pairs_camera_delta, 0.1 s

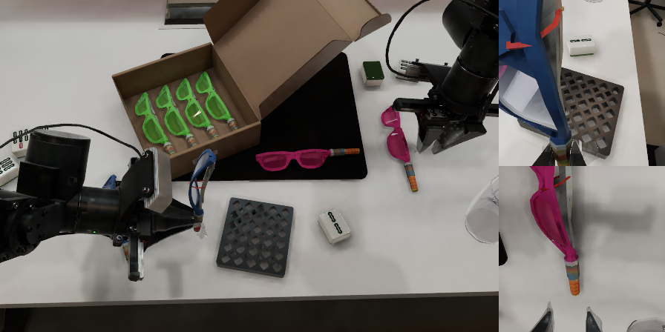R 275 -29 640, -12 67 73, 99 4 13, 22. L -78 72 569, 89 13 44, 16 81 -56, 9. Camera 603, 0 -51 -86

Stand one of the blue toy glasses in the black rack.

R: grip=-1 | L: position x=+16 y=-3 z=-2 rotation rx=+9.7 ry=+6.9 rz=+4.5 grip=-9
